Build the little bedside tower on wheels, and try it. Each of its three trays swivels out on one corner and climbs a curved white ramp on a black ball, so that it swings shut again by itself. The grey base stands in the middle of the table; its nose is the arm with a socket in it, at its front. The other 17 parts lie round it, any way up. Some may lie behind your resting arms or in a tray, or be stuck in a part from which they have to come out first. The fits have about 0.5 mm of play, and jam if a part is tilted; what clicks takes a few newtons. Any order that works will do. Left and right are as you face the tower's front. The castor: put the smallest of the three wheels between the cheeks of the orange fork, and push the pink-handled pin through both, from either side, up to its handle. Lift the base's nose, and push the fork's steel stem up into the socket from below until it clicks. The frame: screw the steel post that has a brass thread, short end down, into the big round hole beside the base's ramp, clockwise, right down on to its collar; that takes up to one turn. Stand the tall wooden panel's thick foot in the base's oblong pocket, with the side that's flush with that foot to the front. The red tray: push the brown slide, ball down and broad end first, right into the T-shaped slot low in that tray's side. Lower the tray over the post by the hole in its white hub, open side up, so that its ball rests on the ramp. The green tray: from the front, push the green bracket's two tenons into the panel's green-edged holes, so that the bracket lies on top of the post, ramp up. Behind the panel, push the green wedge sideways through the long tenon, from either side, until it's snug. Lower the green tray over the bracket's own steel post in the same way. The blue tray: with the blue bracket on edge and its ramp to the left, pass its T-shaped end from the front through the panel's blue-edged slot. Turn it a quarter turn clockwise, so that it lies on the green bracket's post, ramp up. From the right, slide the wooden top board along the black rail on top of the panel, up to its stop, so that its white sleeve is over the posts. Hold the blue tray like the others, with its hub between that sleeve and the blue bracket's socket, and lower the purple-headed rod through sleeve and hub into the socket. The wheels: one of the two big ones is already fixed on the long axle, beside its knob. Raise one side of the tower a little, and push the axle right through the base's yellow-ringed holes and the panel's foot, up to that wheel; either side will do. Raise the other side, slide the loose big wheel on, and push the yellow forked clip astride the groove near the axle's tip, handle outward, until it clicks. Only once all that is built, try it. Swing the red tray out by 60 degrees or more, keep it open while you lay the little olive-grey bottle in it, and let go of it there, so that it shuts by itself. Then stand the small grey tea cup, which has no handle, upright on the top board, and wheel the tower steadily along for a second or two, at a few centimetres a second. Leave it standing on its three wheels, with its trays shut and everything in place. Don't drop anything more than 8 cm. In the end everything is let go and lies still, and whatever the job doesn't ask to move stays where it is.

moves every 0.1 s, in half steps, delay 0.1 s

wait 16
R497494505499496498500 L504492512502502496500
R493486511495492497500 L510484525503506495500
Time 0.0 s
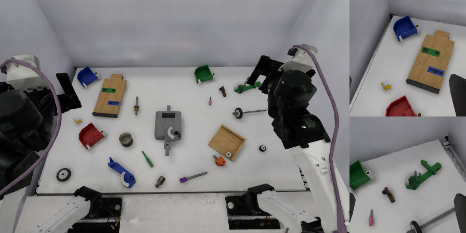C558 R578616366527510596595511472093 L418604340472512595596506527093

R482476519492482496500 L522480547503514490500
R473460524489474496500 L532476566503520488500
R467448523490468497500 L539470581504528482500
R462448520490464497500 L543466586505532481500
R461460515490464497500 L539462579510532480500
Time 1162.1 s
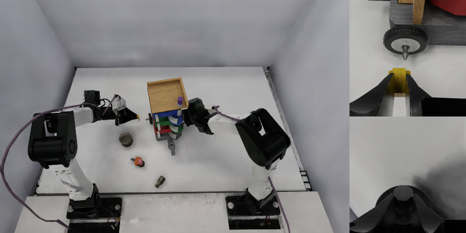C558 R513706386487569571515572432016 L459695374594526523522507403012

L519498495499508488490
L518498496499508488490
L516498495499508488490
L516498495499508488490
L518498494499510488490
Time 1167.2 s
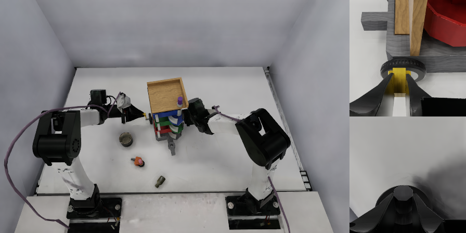C558 R513706386487569571515572432016 L467693375596518519518507402012

L506518501498494507490
L504520499498494507490
L504520499498496507490
L506520498498496507490
L505522496496496508490
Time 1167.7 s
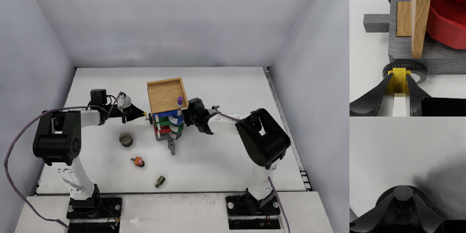C558 R513706386487569571515572432016 L467692376596518520518508402012

L505522496498496507490
L505522496498496507490
L505520496498496507490
L505522496498496507490
L505522496498496507490
L505522496496496508490
L506528495496496508490
L508534494498496507490
L509536493498496507490
L508534494498496507490
L506528495498494507490
L503514500498494507490
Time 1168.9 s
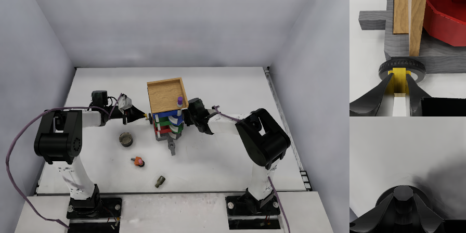C558 R513706386487569571515572432016 L468694375596518519518507402012

L500506500498494507490
L500506500496496508490
L500506500496496508490
L503504500498496507490
L502502503501496507490
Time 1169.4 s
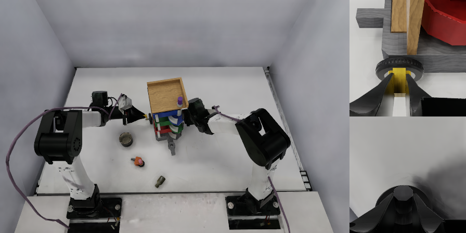C558 R513706386487569571515572432016 L468695375596519519518505402012

L504500505503496508490
L504500505503496508490
L504500505503496508490
L502500506503496508490
L502500506503496508490
L501500504502496506490
L502498503502496506490
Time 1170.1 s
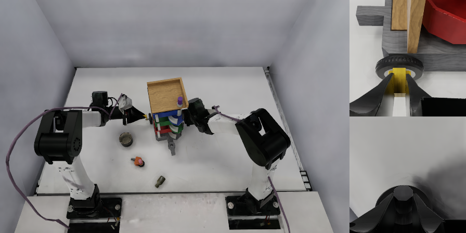C558 R513706386487569571515572432016 L468695375596520519519505402012

L502498503504498505490
L502496503504498505490
L502496503504498505490
L502496503504498505490
L502496503504498505490
L502496503504498505490
L502496503504498505490
L502496503
L504494502
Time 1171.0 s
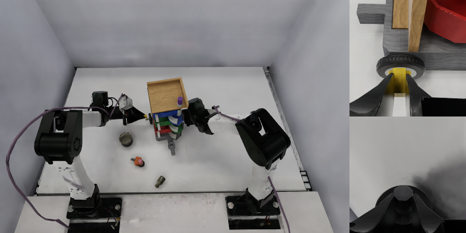C558 R513706386487569571515572432016 L468696375596521520520505402012

L505490503
L502492503
L502492503
L500494503
L497494502
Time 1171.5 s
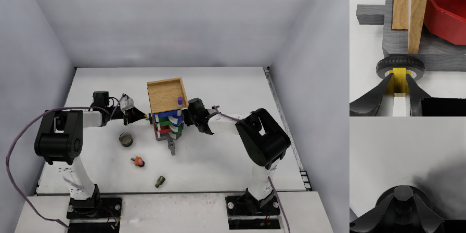C558 R513706386487569571515572432016 L468696375595522520520506402012

L497494502
L498494501
L498494501
L498494501
L498494501
L498494501
L498494501
L498494501
L498494501
L498494501
L498494501
L498494501
L498494501
L498494501
L498496501
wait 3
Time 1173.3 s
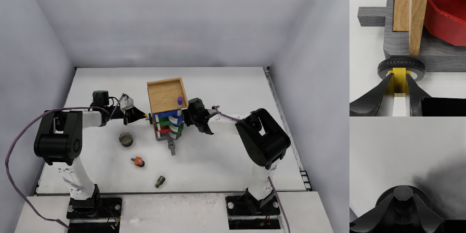C558 R513706386487569571515572432016 L468695375595522521520507402012

hold
hold
hold
hold
hold
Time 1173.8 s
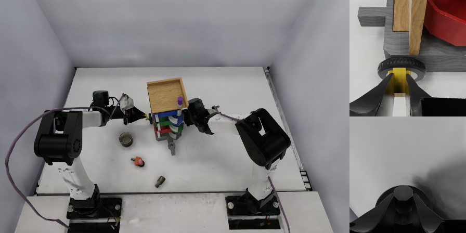C558 R513706386487569571515572432016 L468695375595522521520507402012

L502504499
L504506499
L504510499
L503514500
L503514500
L503514500
L502514499
L502514499
L502516499
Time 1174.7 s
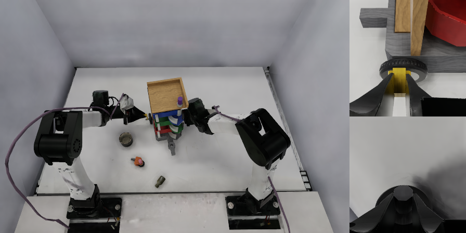C558 R513706386487569571515572432016 L468695376595521521520508402012

L502516499
L502516499
L502516499
L502516499
L502516496
L502516496
L501516494
L499514493494500499490
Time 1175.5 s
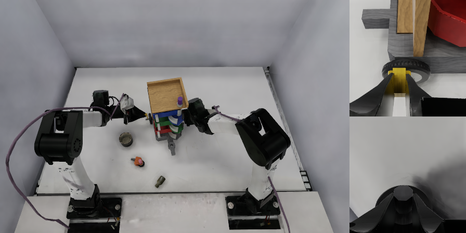C558 R513706386487569571515572432016 L469695376595521521520510402012

L499514493494500499490
L499514493494500499490
L501516492493500501490
L501518489493500501490
L501520489490500500490
L502520486490500500490
L502522486490500500490
L502522486490500500490
L503524485490498500490
L503524485487498500490
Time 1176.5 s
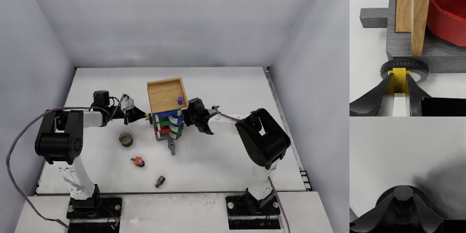C558 R513706386487569571515572432016 L469696376595521521519509402012

L502522486490498500490
L501516492492500499490
L498506497497500500490
L497500500500500500490
hold
